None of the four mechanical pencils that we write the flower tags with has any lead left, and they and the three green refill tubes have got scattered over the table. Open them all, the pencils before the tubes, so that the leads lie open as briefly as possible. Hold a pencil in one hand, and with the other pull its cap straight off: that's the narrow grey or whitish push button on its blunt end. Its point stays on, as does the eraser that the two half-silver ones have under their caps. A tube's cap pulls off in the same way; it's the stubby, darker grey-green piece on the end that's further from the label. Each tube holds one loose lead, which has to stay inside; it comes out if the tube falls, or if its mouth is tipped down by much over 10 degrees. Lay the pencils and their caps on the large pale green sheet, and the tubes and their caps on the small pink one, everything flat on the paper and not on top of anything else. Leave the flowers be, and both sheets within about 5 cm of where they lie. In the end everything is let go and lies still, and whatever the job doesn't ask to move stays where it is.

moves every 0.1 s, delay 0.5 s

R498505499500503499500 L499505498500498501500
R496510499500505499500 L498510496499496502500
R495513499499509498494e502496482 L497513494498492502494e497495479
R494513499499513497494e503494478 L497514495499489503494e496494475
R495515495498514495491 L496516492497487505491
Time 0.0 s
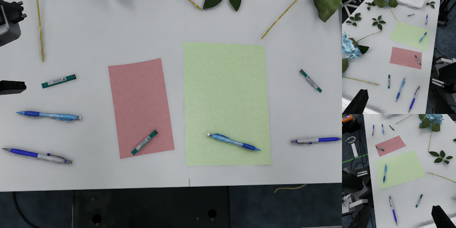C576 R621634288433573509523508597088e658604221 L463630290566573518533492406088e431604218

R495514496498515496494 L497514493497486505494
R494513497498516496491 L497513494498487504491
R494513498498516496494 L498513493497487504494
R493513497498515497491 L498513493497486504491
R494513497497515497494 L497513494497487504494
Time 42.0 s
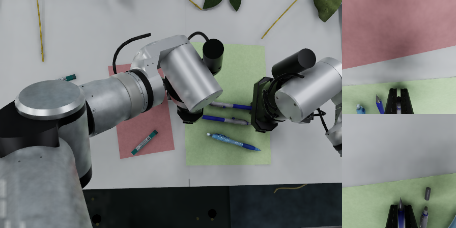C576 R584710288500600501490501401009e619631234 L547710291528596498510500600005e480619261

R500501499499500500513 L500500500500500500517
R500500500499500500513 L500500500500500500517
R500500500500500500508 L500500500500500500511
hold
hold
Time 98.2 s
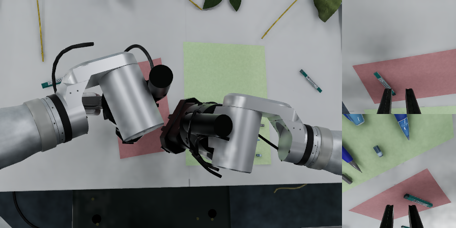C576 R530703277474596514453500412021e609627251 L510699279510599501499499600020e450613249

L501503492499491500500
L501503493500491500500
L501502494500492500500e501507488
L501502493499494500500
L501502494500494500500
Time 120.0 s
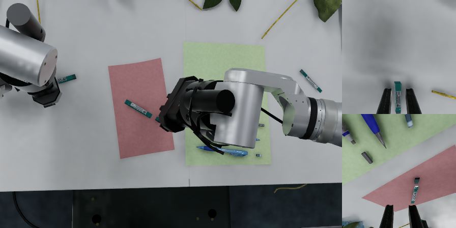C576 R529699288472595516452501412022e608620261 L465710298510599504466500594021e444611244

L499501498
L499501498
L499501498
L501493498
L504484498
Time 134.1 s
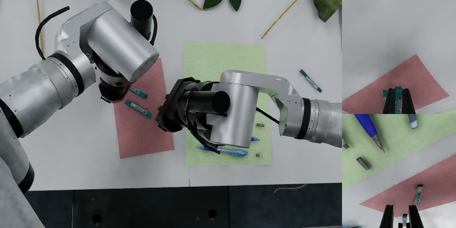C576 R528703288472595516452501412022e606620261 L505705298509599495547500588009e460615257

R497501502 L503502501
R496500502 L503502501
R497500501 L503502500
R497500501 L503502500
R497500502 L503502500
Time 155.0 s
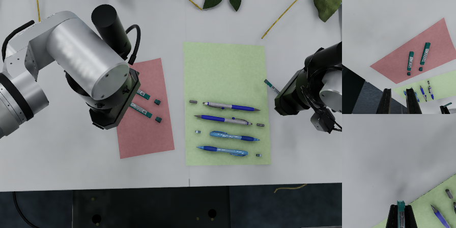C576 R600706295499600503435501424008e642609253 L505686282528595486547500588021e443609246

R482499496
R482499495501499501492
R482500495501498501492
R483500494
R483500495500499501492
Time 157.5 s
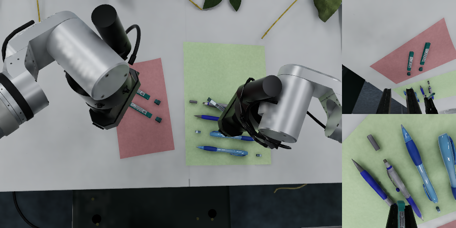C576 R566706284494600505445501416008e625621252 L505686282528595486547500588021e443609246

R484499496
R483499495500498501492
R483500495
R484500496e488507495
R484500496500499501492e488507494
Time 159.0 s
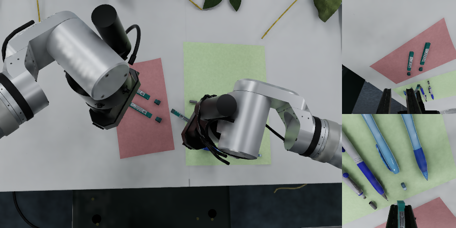C576 R545706277491599506452501412008e610626251 L505686282528595486547500588021e443609246

R485499495 L503513497
R490499497 L503509497
R490499497 L502508498
R489500498 L502509498
R488499497 L502509498
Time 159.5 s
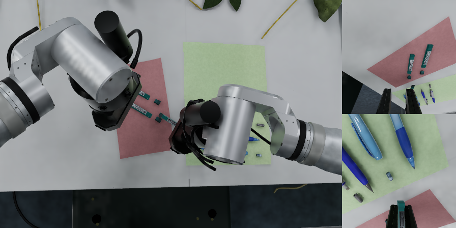C576 R538706275491599506453501412008e605627251 L506691281528595486547499588021e445611246

R490499497e494497507 L503508497
R491500497e494496508 L503508498
R491500499 L502507498
R491500498 L501506498
R491500497 L502506498
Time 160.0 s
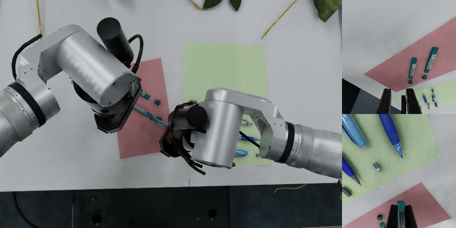C576 R533706274491599506453501412008e601628251 L507695281528595486547499588021e447613245

R492501497 L502506498
R493501498 L502505498
R493501499e496496506 L501505498
R494501499e496495508 L501505498
R495501500 L501505499
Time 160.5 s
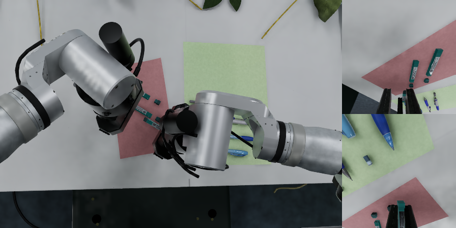C576 R530706273491599506453501412008e598626252 L508699280528595486547499588021e448615245

R496501499 L501503499
R495501498 L501503499
R495501498 L501503499
R496501499 L501503499
R495501499e498496506 L501503499
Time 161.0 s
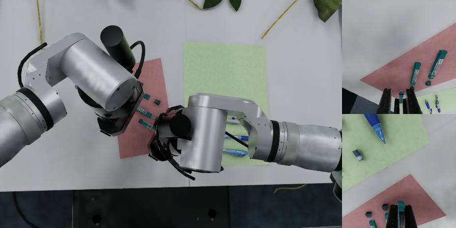C576 R527707272491599506453501412008e596626254 L508701280528595486547499588021e449616245

R495501499e498495507 L501503499
R497501500 L501503498
R497501499 L501503498
R496501498 L501504498
R495501498 L501504499
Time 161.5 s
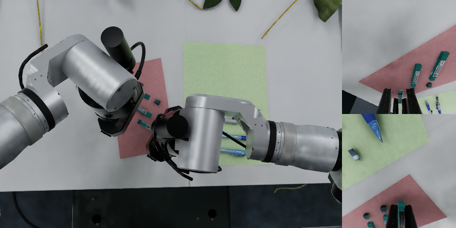C576 R527708272491599506452501412008e594625254 L509702280528595486547499588021e450616245

R495501499 L501503499
R495501499 L501503499
R496500499e498496505 L501502499
R497500499e500496506
hold
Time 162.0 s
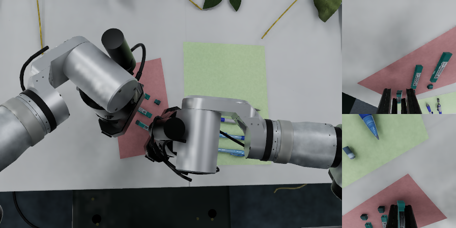C576 R526709271491599506453501412008e593624255 L509703279528595486547499588021e451617245

hold
hold
hold
hold
hold
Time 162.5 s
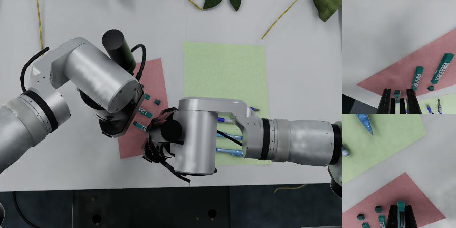C576 R525709271490599506453501412008e592624256 L509704279528595486547500588021e451617245

hold
L502502499
L503504497
L504505496
L504505496
L504506496
L504507496
Re501496506 L503505497
Re500495507 L502504499
L501504500
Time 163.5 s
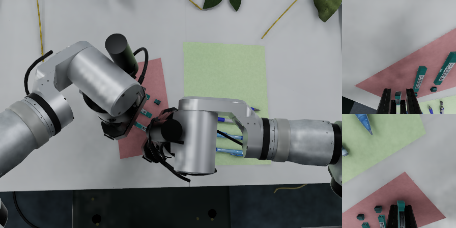C576 R524710271490599506453501412008e592623257 L511705278528595486547499588021e452618244

L501503499
L501502499
L500501500500500500486
L500500500500500500486
L500500500500500500492
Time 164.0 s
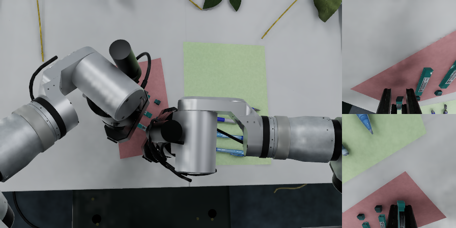C576 R524709271490599506453501412008e592623258 L512708277528595486547500588021e454619244

hold
hold
hold
L499500500
L498500501
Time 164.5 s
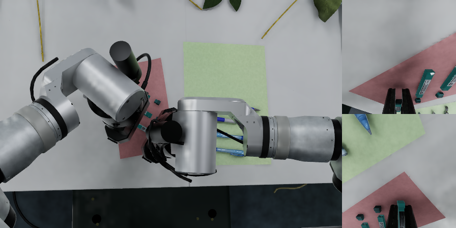C576 R524710271490599506453500412008e592622258 L512709277528595486547499588009e454620244

L496499502
L495499503
Re501496505 L495500503
Re501496506 L494500504
R502500501 L493500505
R502501500 L492500505
R502501499 L492500505
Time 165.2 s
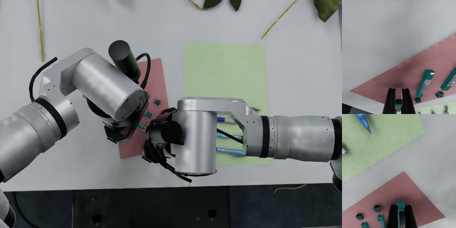C576 R524709271490599506453500412008e592622258 L512709277528595485547499588009e454619244

R503501499 L491500505
R503501499 L491500506
R504501499 L491501506
R504502499 L490501506
R504502499 L489501507
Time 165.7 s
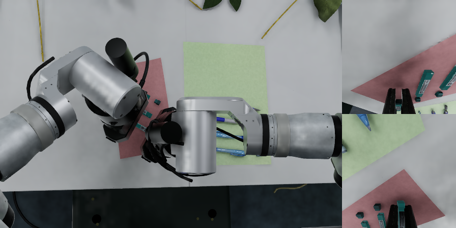C576 R524709271489599506453500412008e592621259 L512708277529594485548500588009e454619244

R504502499 L489501507
R504503499e499496505 L490502507501499503500
R504504499e499496505 L490503506501499503500
R505505498 L490504506
R505505498 L491504505
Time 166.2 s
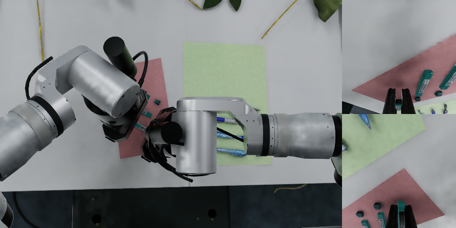C576 R523709271489599506453500412008e592621260 L511708277530594484548500588009e453619244

R505505497 L491504505
R505505497 L491504504
R505506497 L491504504
R505505496 L491504504
R505504496 L491503504
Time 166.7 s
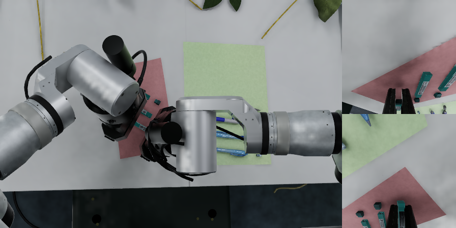C576 R523709272488599507453500412008e591621260 L511708278529594484547500588009e453619244

R505504497 L491502504
R505504497 L491502504
R505504497 L491502504
R506503497 L492502504
R506503497 L492502504
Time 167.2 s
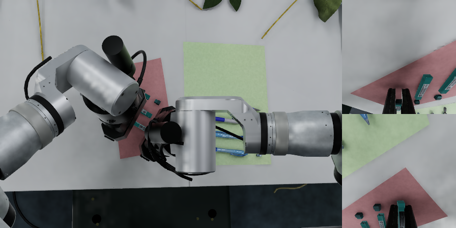C576 R523710272488599507453500412008e591621260 L511709278529594484547500588009e454619244

R506503497 L492502504
R506503497 L492502504
R506503497 L493502503
R506503497 L495502502
R506502497 L496502502
R505502496 L496501501
R504502497 L496501501
R504502497 L497501501
R504501497 L497501500
R504501497 L498501500
R503501497 L498501500
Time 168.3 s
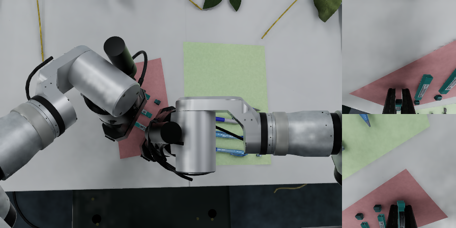C576 R523710272489599507453501412008e591621260 L511709278529595485547500588009e454619244

R503501497 L499501499
R502501497 L499501499
R502501497 L500501498
Re500496505
Re500495506 L501500499
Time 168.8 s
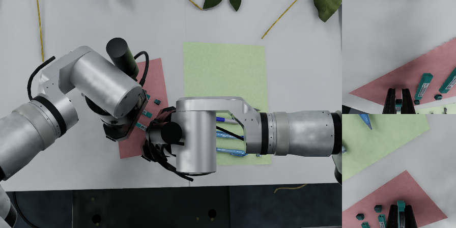C576 R524710272489599507453501412008e591621260 L511709278528595485547500588009e454619244

R501500501
L500500500500500500506
L500500500500500500506
hold
R498499500
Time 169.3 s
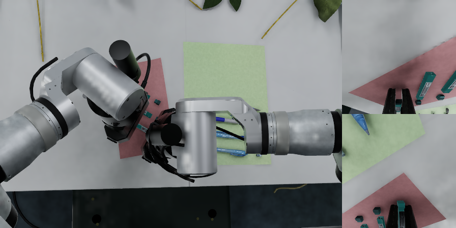C576 R524710271490599506452500412008e591620261 L512710277527595485547500588009e454620244

R498499500
R498499500
R498499500 L499500501
L498500501
L498500501
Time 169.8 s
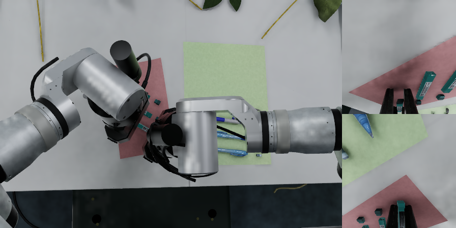C576 R525710271491599506453501412008e591619262 L512710277527595485547500588014e455620244

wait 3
L499500502
L500499504
L500499503500500500493
L501499503501500499493
L502499501
L502499501
hold
hold
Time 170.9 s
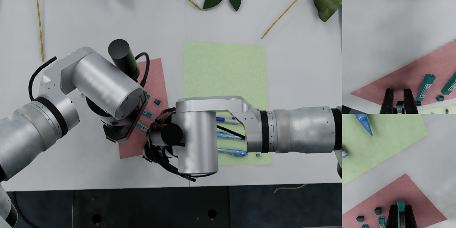C576 R525710271490599506453501412008e591619262 L511710277527595485547501588013e454620244

L500499501
L499499502
L498499503
L497499503
L496499503
L496499503
L497499503
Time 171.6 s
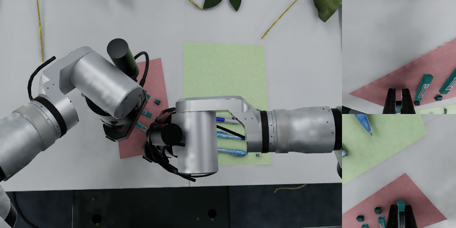C576 R525710271490599506453501412008e591619262 L511709278528595486547500588009e454619244

L497500503
L497500503
L498500503
L498499502
L497499503
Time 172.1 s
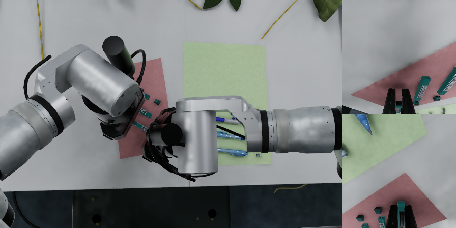C576 R524710271490599506453500412008e591619262 L510709278528595486547500588009e454619244

L497499503
L498500502
L497500503
L498499502
R500501500e499497504 L499500502
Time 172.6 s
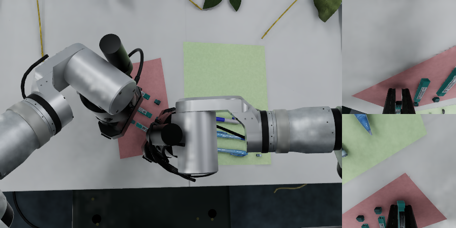C576 R525710271490599506453501412008e591619262 L509709279528595486547500588008e453619244

R500502500e499497504 L500501502
L500502501
R499501499 L501502501
R498502499 L501502501
R498501499
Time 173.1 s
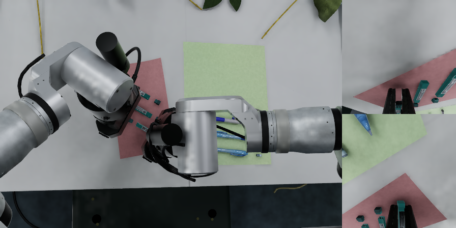C576 R525710271490599506452500412008e591619262 L508709280528595486547500588008e453618244

R499500499
R499500498
R499500498
hold
hold
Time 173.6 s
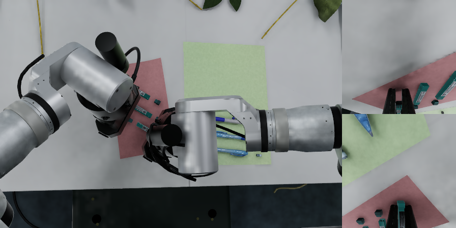C576 R525711271491599506453501412008e590619263 L507710280528595486547500588008e453619244

hold
hold
hold
R499500501500500500514 L500500499500500500513
R499500501500500500514 L500500500500500500513
R500500501500500500511 L500500500500500500509
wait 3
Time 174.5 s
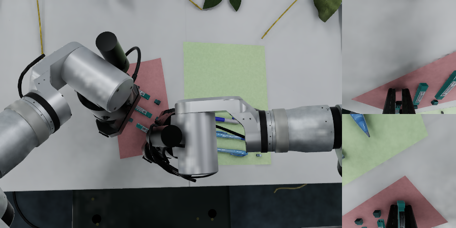C576 R525711271490599506453500412009e590619262 L508710280528595486547499588010e453619245

hold
R500496500 L500496500
R500492500 L500492500
R507485501 L495485500
R514480501 L491480501
R526475502500500500507 L483475500500500501507
R534472502500500500507 L478472500500500501507
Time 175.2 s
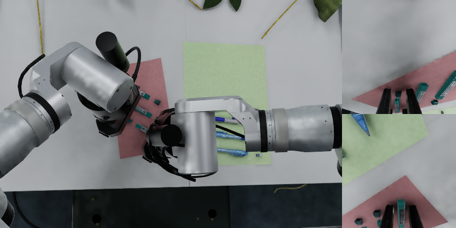C576 R525711271490599506453500412021e591618263 L508710280528595486547499588021e453618245

R541470503500501500510 L475470501500500500509
R541469502500501500506e546491500 L474470500500499500506
R541470503501501499508e545491496 L473470500500499500508
R540471501500501500506 L474469500500500501506
R540470501500500500509 L474469501500500501508e481481490
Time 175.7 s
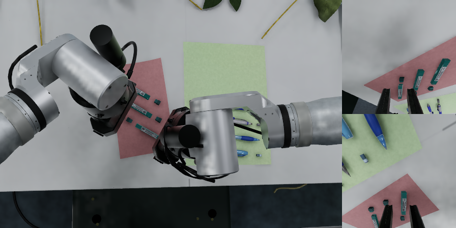C576 R531701270490599505453500412026e600615266 L504700280527595485547500588026e447614244

R542469502501500499506 L475469500500500500506e482481489
R538471502501501499507 L476472500501500500507
R535474503500501500505e535483488 L478475500501500501505
R527481502500500500505e527488488 L483481500500500501505
R521487501 L487486500
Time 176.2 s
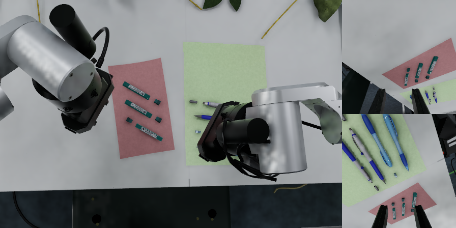C576 R551686271489599505453499412039e622609268 L491685279528595485547500588039e436603241

R511493500 L493492500
R504497501 L497497499
hold
hold
hold
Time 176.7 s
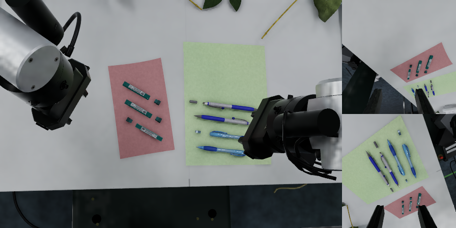C576 R566674272489599505453500412049e638600265 L482673279527595485547500588048e429594237

hold
hold
hold
hold
hold
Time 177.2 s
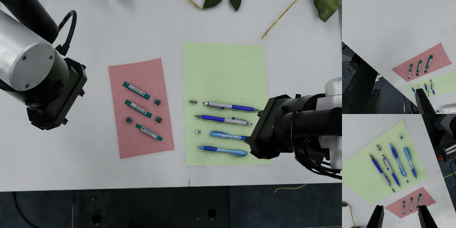C576 R568672272490599505453500412050e640598265 L481671279527595485547500588049e428593237

hold
hold
hold
hold
hold
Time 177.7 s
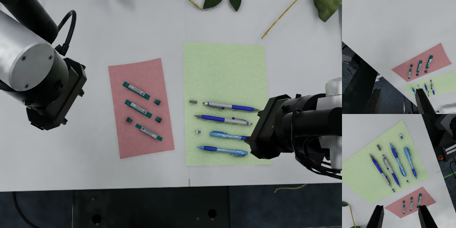C576 R568672272490599505453500412050e640598265 L481671279527595485547500588049e428593237

hold
